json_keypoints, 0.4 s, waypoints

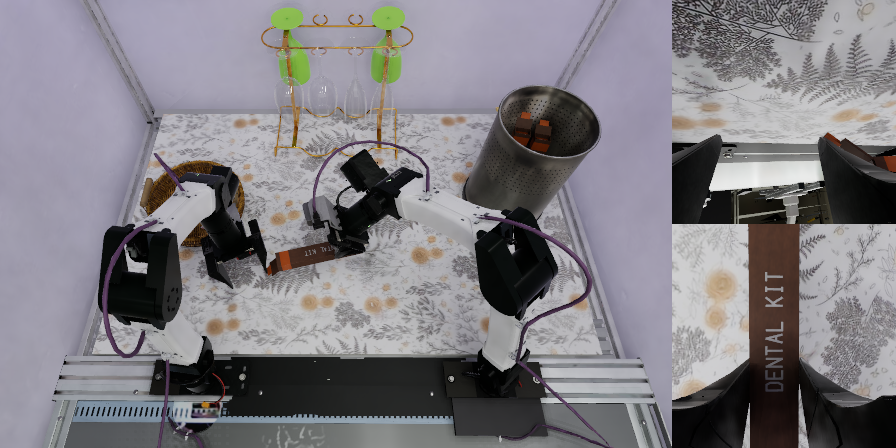R 257 25 106, -19 68 -71, 97 25 -2, 34. L 212 222 62, -16 -20 -97, 38 -92 13, 79. Camera -171 14 943, 50 1 -86, 1 -100 -1
{"right": {"points": [279.4, -56.1, 191.2, 230.4, 18.4, 106.4, 283.1, 31.9, 105.2]}, "left": {"points": [230.9, 246.8, 177.8, 230.7, 177.1, 68.3, 193.1, 267.9, 55.3]}}

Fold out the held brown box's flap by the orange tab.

{"right": {"points": [252.3, -52.2, 196.1, 219.5, 17.6, 101.5, 264.1, 22.3, 100.1]}, "left": {"points": [190.2, 278.2, 237.1, 221.5, 210.8, 132.9, 201.6, 294.1, 110.7]}}
